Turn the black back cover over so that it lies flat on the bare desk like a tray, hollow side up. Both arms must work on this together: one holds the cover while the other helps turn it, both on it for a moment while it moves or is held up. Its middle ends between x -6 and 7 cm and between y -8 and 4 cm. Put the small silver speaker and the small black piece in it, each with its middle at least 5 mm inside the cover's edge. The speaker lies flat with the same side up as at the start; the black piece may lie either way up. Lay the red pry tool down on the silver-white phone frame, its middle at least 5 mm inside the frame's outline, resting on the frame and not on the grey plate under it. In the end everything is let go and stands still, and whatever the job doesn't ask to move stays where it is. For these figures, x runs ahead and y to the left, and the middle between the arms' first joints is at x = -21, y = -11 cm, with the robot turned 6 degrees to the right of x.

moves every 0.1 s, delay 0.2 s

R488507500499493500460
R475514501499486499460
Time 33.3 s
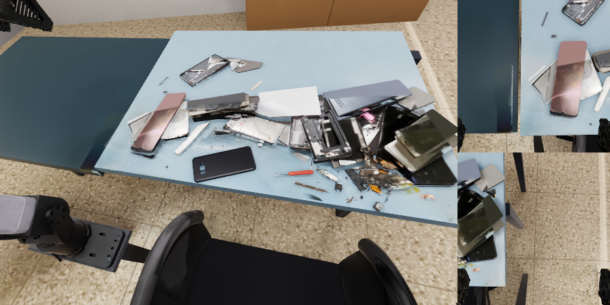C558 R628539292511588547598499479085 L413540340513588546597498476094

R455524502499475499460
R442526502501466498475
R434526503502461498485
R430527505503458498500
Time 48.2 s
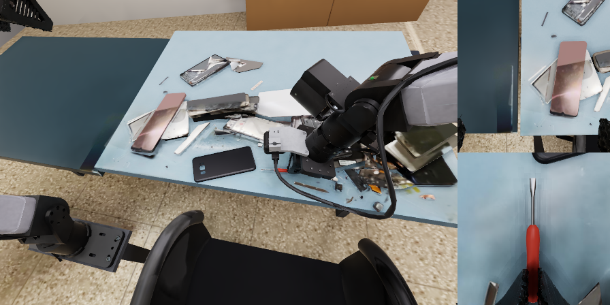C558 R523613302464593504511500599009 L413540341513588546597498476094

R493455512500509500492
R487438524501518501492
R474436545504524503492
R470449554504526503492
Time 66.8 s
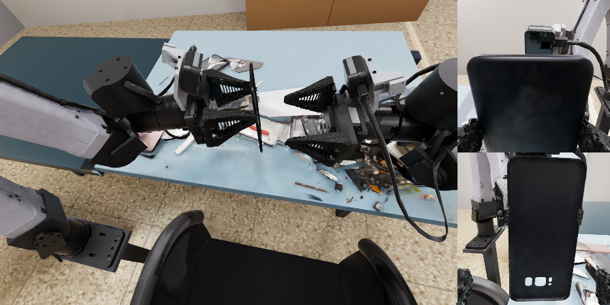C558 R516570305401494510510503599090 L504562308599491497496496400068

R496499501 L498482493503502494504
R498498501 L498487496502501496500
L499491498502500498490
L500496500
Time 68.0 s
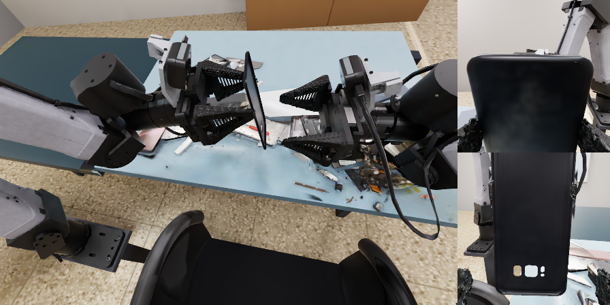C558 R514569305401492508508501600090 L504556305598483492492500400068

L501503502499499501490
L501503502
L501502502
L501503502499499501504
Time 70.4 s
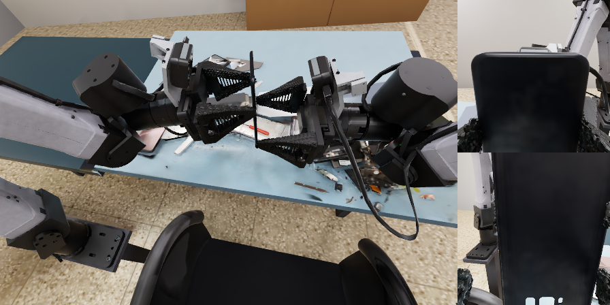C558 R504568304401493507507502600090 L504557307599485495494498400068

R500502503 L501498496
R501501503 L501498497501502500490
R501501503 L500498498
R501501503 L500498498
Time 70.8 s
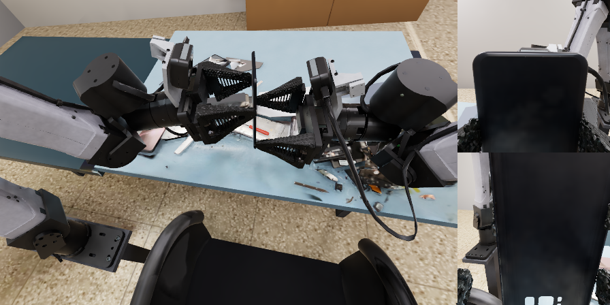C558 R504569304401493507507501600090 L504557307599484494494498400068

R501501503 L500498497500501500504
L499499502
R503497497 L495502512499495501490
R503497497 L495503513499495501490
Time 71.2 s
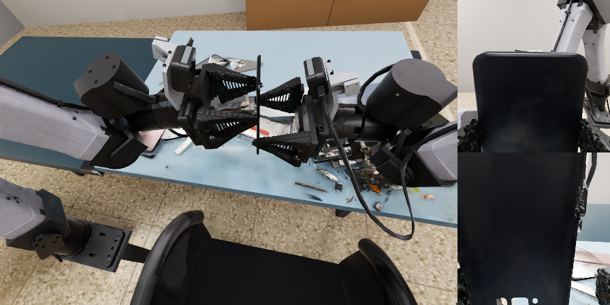C558 R503570306401494510509503599090 L505556303598483488488500401068

R503497497 L496503511499495501490
R503497497 L497502509499496501504
R503497497502499500470 L498503505499497501500
R502497496502499500470 L498503503499498501490
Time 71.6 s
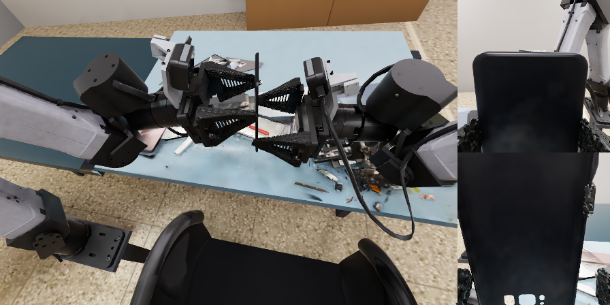C558 R503570306401494510509503599090 L504556304598483490490500401068

R502497496501499500484 L499503502
R502497497501499501493 L499503501
R502498497501499501493 L499503501499499501504
R501498497501500501493 L499503501
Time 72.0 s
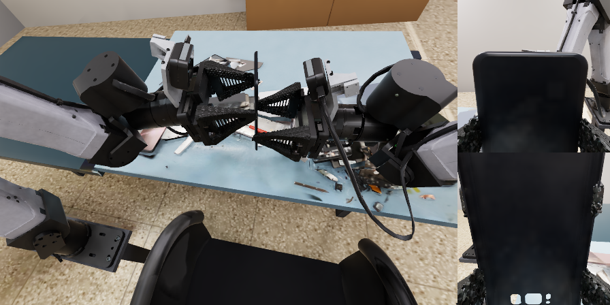C558 R503570305401494509509503600068 L504556305598483491490500400068

R501497497 L499502501498499501490
R501497498 L499502501
R501497498 L499502501
R502496499 L499501502499499500504
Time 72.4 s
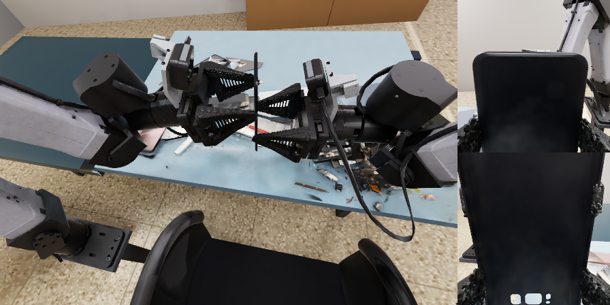C558 R503570305401494509509504600068 L504556304598484490490500400068

R502496499 L499501502
R502496500 L499501503499499500490
R502496500 L500501503
R502496500 L500500502
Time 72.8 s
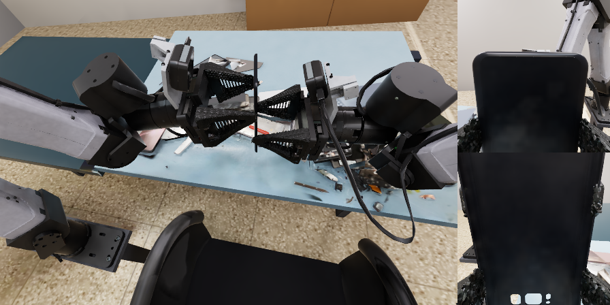C558 R503570305401494509509504600068 L504556304598484490490500400068

R502496500 L499500503499499500504
R501496500 L499500503
R501496500 L500500502499499500490
R501496500 L500500502
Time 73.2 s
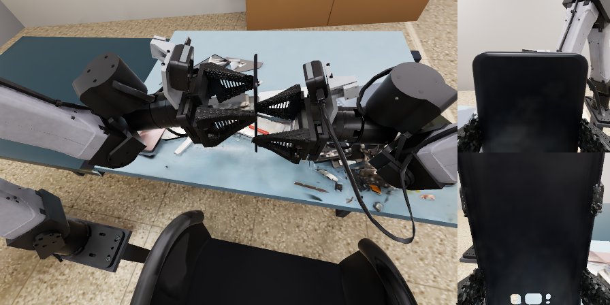C558 R503570305401494509509504600068 L504556304598484490490500400068

R501496500 L500500502
R501496500 L499501502499499500516
R501496500 L499501502499499500516
R501496500 L487501503500499500511
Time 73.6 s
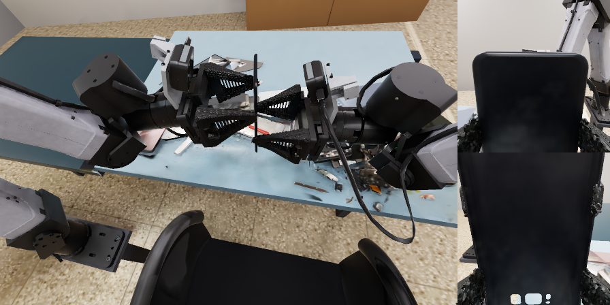C558 R503570305401494509509504600068 L504556304598484491490499400071

L477498499
R497503501 L455499499502503504500
R497505502 L441499497503506508500
R497509502498501493490 L435507501503509521500
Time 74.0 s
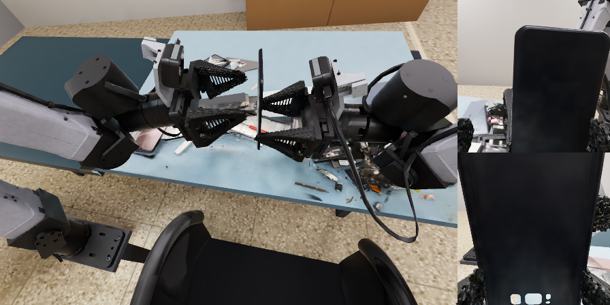C558 R504568304401492509508501600068 L496557310599486500499496400083

R496513502497501489490 L437519504502512534500
R495519502496502479490 L447538516498514545500
R494524502495502472490 L450550528494515551500
R494532503494503465490 L448559542492514557500
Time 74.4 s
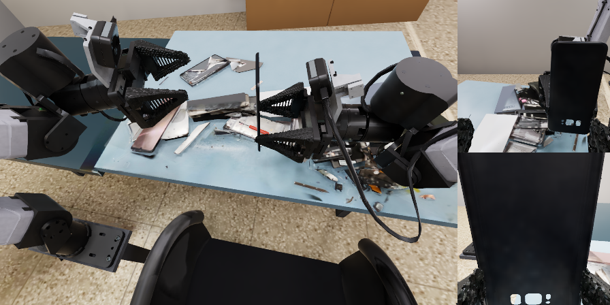C558 R504570304400500509509501600068 L477554318600501506506505400083

R493541502493504459490 L442562556493513562500
R495553499490505454490 L439564562492514567500
R499560496489505450490 L436567568493514571500
R504561494489505449490 L434570570492514574500
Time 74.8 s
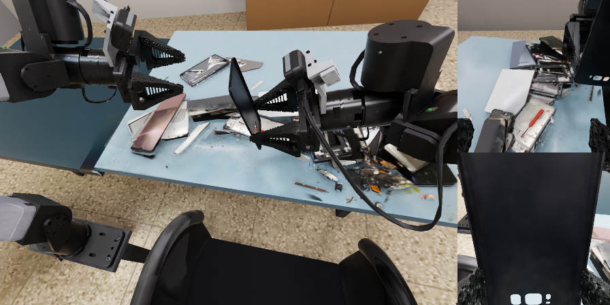C558 R500574307407534512513500599068 L471564337592538509507505400083

R507564494489505448490 L433573568490515575500
R511573493487506446490 L435574559489514573500
R515578490486506445490 L440571545487513566500
R519572488487506446490 L446563523486510557500
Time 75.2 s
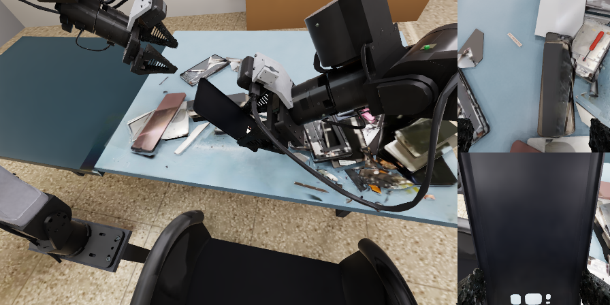C558 R497580308424563514516498599068 L459578367558581511504511401083

R520563487488505449490 L451554521489508550500
R522555487490504457490 L461547508490508535500
R524550487491503465490 L468543497490507523500
R526541486492503474490 L481530489490507513500
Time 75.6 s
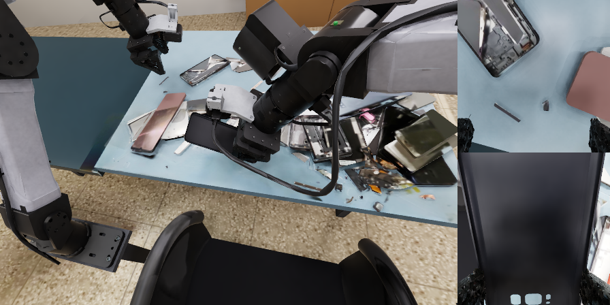C558 R495594308458590510520498598068 L441595382508599508498508400083

R521531488494502481490 L493522488490507506500
R516523490495502487490 L500520487490506503500
R510518492496501490490 L503520486490506501500
R507518492496501492490 L505518486490505500500
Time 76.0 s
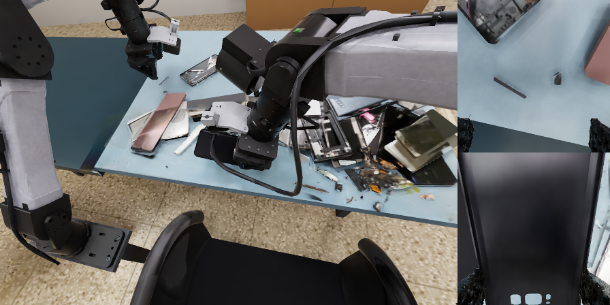C558 R499598307469595508521499598068 L437596383500600508497508400083

R506518492496501492490 L506518486490505500500
R505517492496500493490 L505516487491505500500
R505512494497501495490 L505510491493504499500
R504505497498501497490 L505501495497502498500
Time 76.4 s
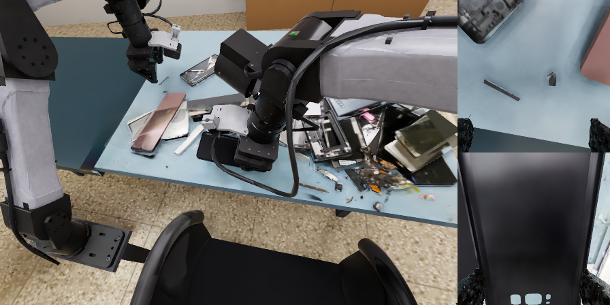C558 R500602306475597506521500598068 L437601380498600501494501400083

L506496498
L506496500
L506496501
L505496501
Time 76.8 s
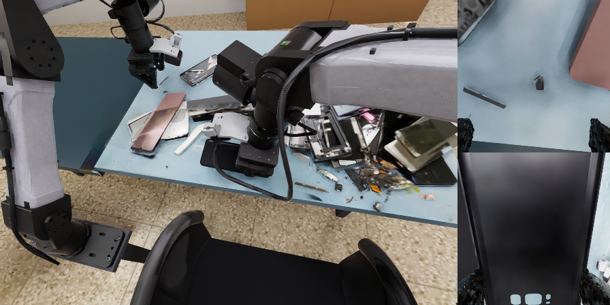C558 R501603305477597505522500598068 L437602379498600498493498400083

L503497501
L502498500
L502498500
L501498500
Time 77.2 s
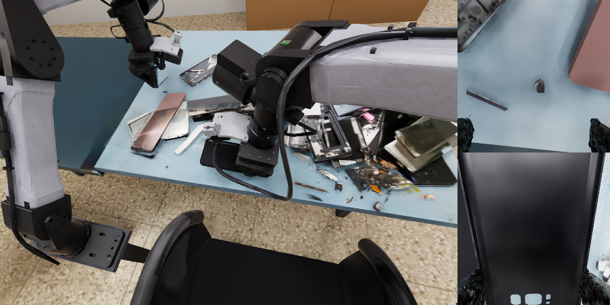C558 R501603305477597505522500598068 L437602379500600499493499400083

hold
hold
L499498501
hold
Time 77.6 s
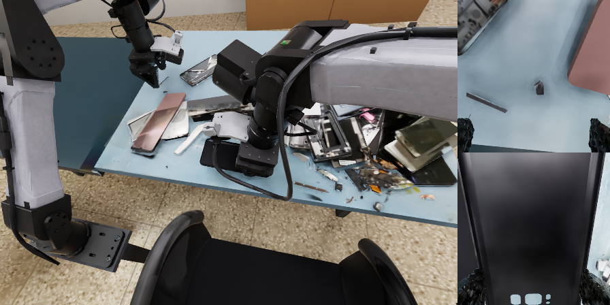C558 R501603305476597505522500598068 L438602379500600499492498400083

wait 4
R499509500 L500506499501500500460
R499517500 L502513497501500500460
R500525499 L502521496501500500462
R501531498 L504522499503500500482
R501530498 L505516504505500499491
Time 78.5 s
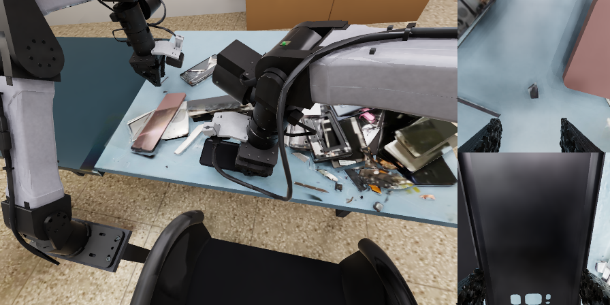C558 R500604305476597505522500598068 L437606376499600495492495400035

R500524499 L505511507506500499500
R499517500 L504506509507499499500
R500514500 L503504509506499499500
R500512499 L503502507505499499500
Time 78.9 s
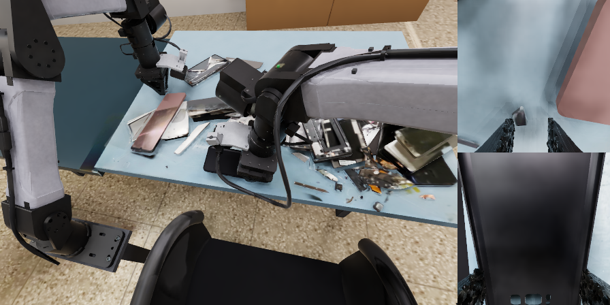C558 R501610305477597505522500598068 L438612375499600495491494401026

R502512498 L502501507505499499500
R502511497 L502503505504499499500
R503511497 L502504504503499500500
R503510497 L502504504503499500500
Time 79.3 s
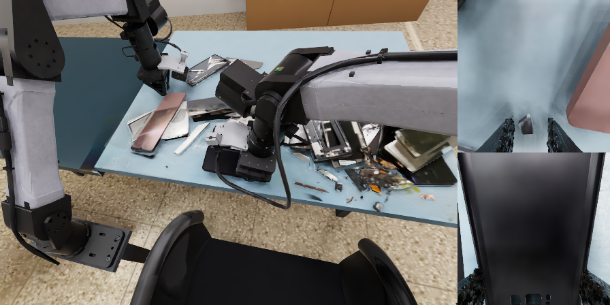C558 R500611306476597506522500598068 L438613376499600496491496400026

R503510497 L501503504503499500500
R502508497 L501503503
R501506498 L501503503
R501506498 L501503503
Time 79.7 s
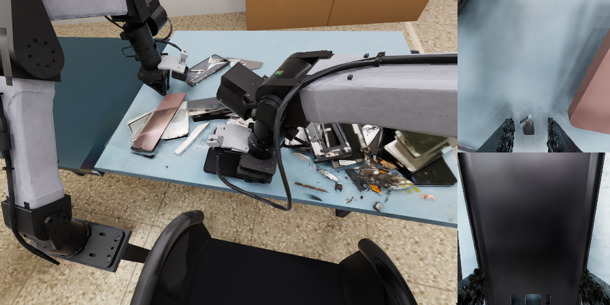C558 R501612305476597505522500598068 L438613376499600497491497400026

R501505498 L501503503
R501505498 L501503503
R501505498 L501503502
R501505498 L500503502
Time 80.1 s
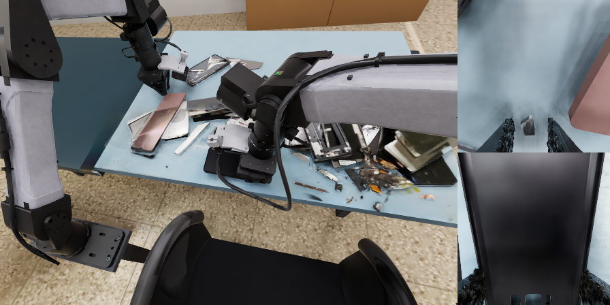C558 R501612305476597505522500598068 L439613377500600499492499400026

R501505498 L499503501
R501505498 L499503500
R501505498 L499503499
R501505498 L499503499
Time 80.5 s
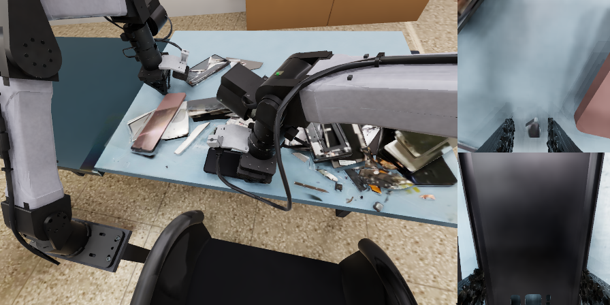C558 R501612305476597505522500598068 L439613377500600500492500400026

R501505498 L499502499
R501505498 L499503499
R502505498 L499502499
R501505498 L499502499
R502505498 L499502499
R501502498499500500515 L499502499499500500475
R501500498499500500515 L498501500499500500475
R501498498499500500511 L498502498498500500491
R500495499 L498501498498500500494
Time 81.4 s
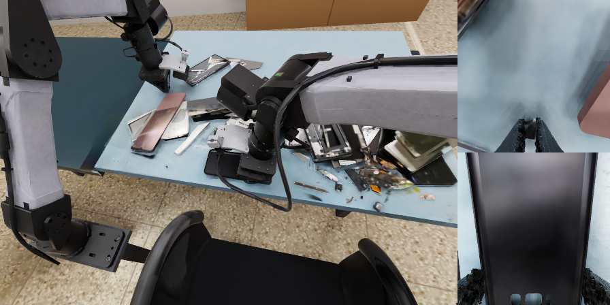C558 R501613305477597505522500598081 L439613378500600501492500400008

R500488499 L498501498498500500494
R500480499 L498501498498500500494
R503466498 L498488498
R505452497 L498475498
R519444492501505502500 L504453491499499500494
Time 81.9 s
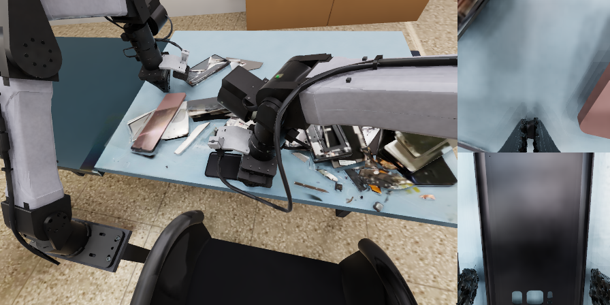C558 R501612305477597504522501598081 L439613378500600500492500400008

R533440485502510502500 L509437483499498500494
R548444480502515503500 L523439460498493500494
R554452482504519504500 L536439443500489500494
R557466486505521504500 L545451429501485500494
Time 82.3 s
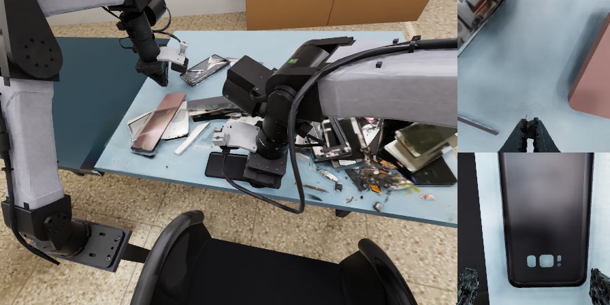C558 R509603299479598503527503596081 L441605376499600498494498400008

R554477489506522505500 L547466425501483499494
R551480491507522505500 L545482428501480500494
R550480492507522506500 L545489434502478499494
R549478493508522506500 L548489440505477497494
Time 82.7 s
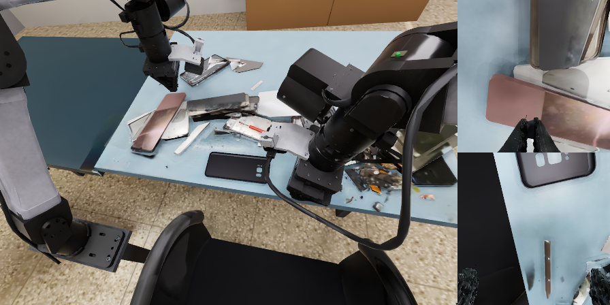C558 R531600289481598507548503588081 L458596348496600495504495400008

R550479492508522506500 L550487442507476496494
R550483491508521505500 L551486443507476495494
R551486490508521505500 L552487443507475495494
R546492492507518504500 L549494446506476495494
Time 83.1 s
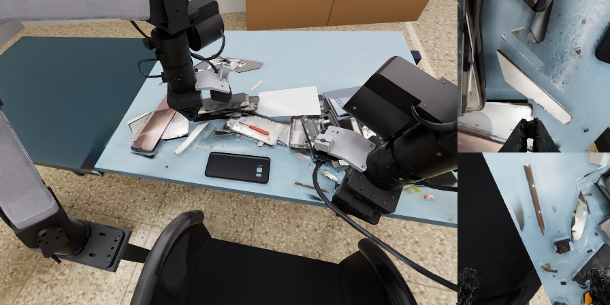C558 R548599282481597513565502576081 L474597325494600495519497402008

R540496493507514503500 L545500448505477495494
R525501499506509503500 L531509466504482494494
R514505503506505502500 L520517483504486494494
R505500507506503502500 L511513497503490495494
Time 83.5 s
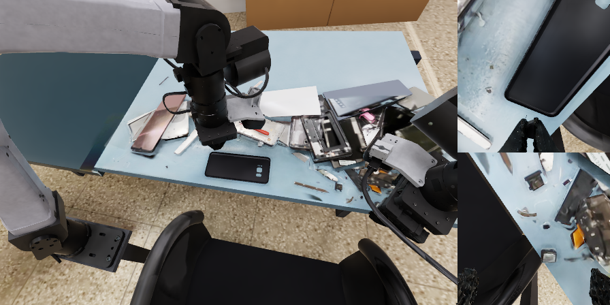C558 R560601277482597517574502567081 L485600308494600497531499405008

R500494509506502503500 L509504504503493495494
R499490510506502503500 L510498506503496495494
R500489509506501502500 L507497505502497496494
R501490507505501502500 L505497504501498497494
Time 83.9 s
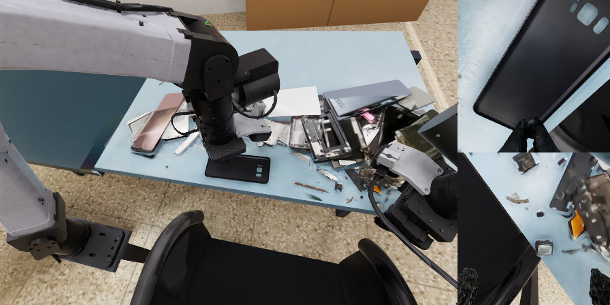C558 R561604277482597518575502566081 L486604307496600498538500408008

R502490506504501501500 L505497503501498497494
R501491505504501501500 L504497503501499497494
R501493504503501501500 L503497502
R500495502 L502497502
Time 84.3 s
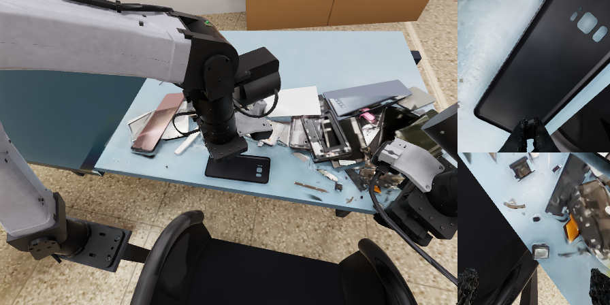C558 R561602279481596521575501566081 L487604307498600499539500408008

R500497501 L501497500
L500497500
L500497500
L500497500
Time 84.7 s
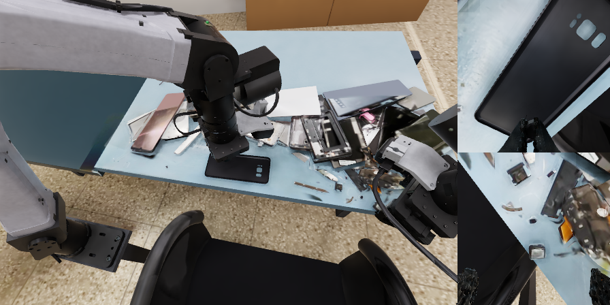C558 R561602279481596522576500565081 L488604308498600499539500408008

L500497500
L499498500
L499498500
L500497500
L500497500
L500497500
L500497500
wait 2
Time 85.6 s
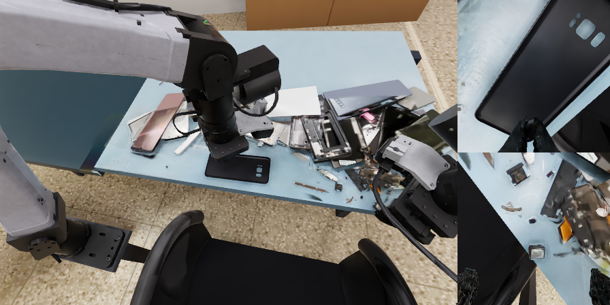C558 R561602279481596522576501565081 L488603308499600500539500408008

hold
hold
R500507501500499500460 L497509501
R501514502500499500460 L494516501
R502522502500499500467 L494522502
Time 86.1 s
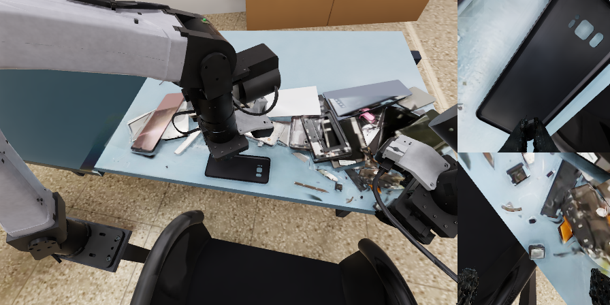C558 R561602279481596522576501565063 L488603308499600500539500408008

R503531502500499500487 L498523503
R503533499499499499493 L503518504
R501530499 L505516504
R499522500 L505514504
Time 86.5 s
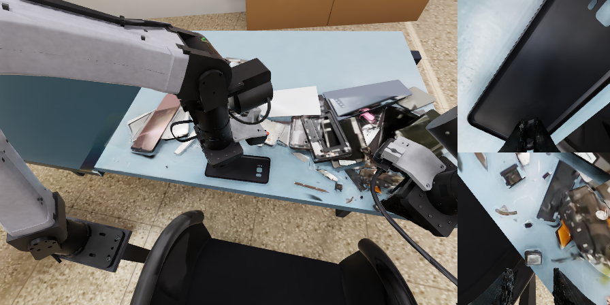C558 R562606280481595523577500564030 L485609307498600499541500409008

R500519500 L504513503
R501518498 L501512502
R502519497 L500512501
R502519496498498498500 L499511500
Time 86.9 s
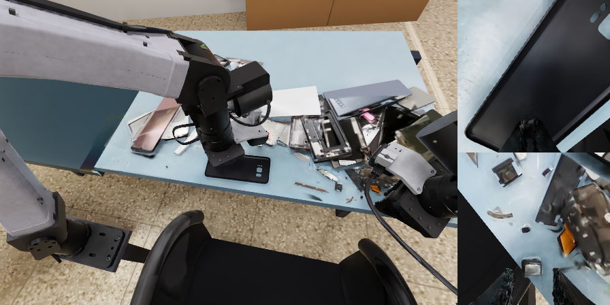C558 R562609281480595524577500564030 L486610308501600500541500409008

R503519496498498498500 L499511500
R503517495498498498500 L499511500499501503494
R503516495498498498500 L499510500499501503494
R503515494498498498500 L499510500499501503494
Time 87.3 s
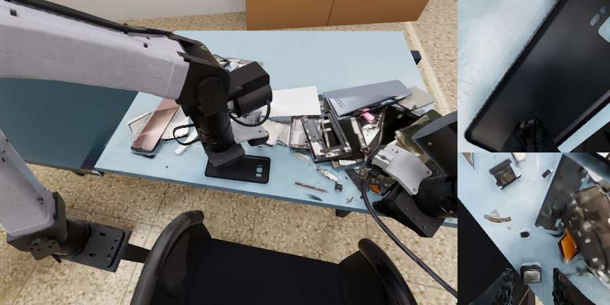C558 R561610281479595524577500564030 L486611308501600501541500409008

R503515494497498498500 L499508500
R504514494497498498500 L500504501
R504514494497498498500 L501502501
R503511495 L501502501
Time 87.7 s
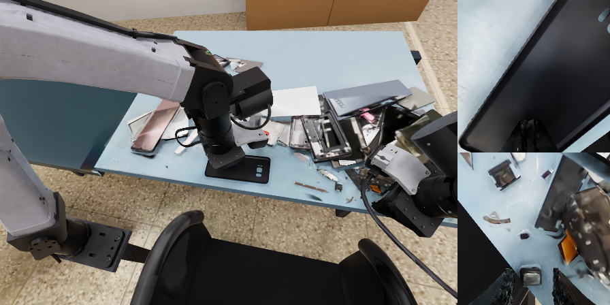C558 R562612281480595524577500564030 L486613308499600500540500408008

R501507497 L501502501
R500503499 L501502501
R501504498
R502504497
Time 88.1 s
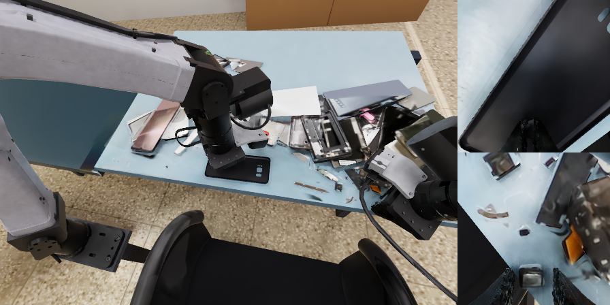C558 R562613281480595523576500565030 L486613308499600499540500408008

R502503497
R503503497
R503504496
R503503496
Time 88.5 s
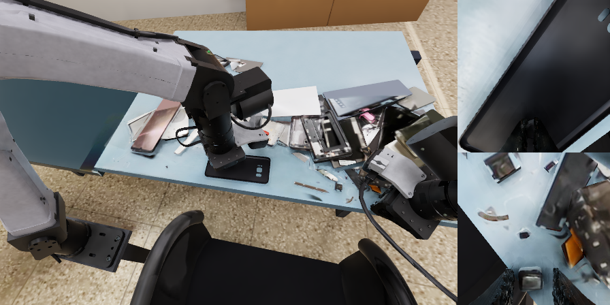C558 R562613281480595524575499566030 L486613308499600499540500408008

R503503496
R503503496
R503503496
R501502497498501499470 L500501500500500500518
R499500499499501499470 L500500500500500500518
R499500498498501499486 L499500500500500500515
R500500498498501499485 L497500504
R500500498498501499486 L497488504
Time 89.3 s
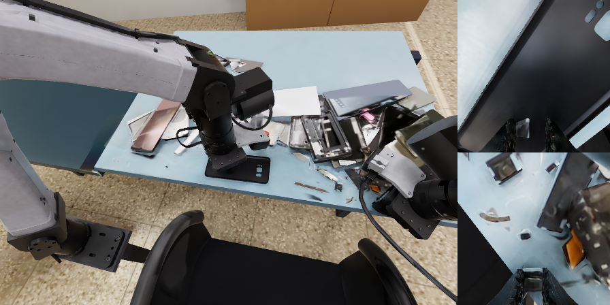C558 R561613281480595524575500566016 L486613307500600497539498408024

L497476505
R499487498 L491456506
R499474498 L481438506
R484456505 L456432505
R467439513 L438427506
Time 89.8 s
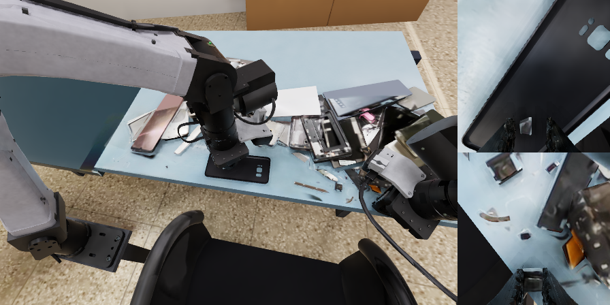C558 R562613280481596521575500566016 L487608309500600498540498408025

R444443523503501502490 L422436505
R433462523 L411452502500501503500
R432484520498504498490 L410469497498503505500
R433490522498505498490 L416475496498504505500
